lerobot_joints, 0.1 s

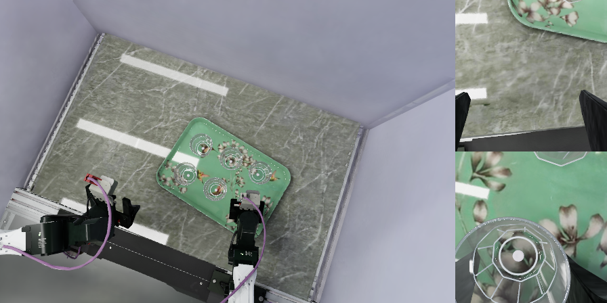R joints 14 70 23 7 -1 -1, 296 -229 42, 74 20 -64, 27 -96 0, 61. L joints -63 60 64 -62 -33 -57, 169 129 216, 68 -14 -71, 0 -98 20, 86. Camera 281 -163 1121, 16 6 -99, 35 -94 0
{"right_j1.pos": 13.6, "right_j2.pos": 70.4, "right_j3.pos": 23.1, "right_j4.pos": 7.5, "right_j5.pos": -0.8, "right_j6.pos": -0.6, "right_grip.pos": 71, "left_j1.pos": -63.0, "left_j2.pos": 59.6, "left_j3.pos": 64.0, "left_j4.pos": -62.0, "left_j5.pos": -32.5, "left_j6.pos": -57.4, "left_grip.pos": 100}

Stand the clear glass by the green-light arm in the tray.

{"right_j1.pos": 13.7, "right_j2.pos": 70.6, "right_j3.pos": 23.4, "right_j4.pos": 6.4, "right_j5.pos": -0.8, "right_j6.pos": -0.9, "right_grip.pos": 23, "left_j1.pos": -63.0, "left_j2.pos": 59.6, "left_j3.pos": 64.0, "left_j4.pos": -62.0, "left_j5.pos": -32.5, "left_j6.pos": -57.4, "left_grip.pos": 100}
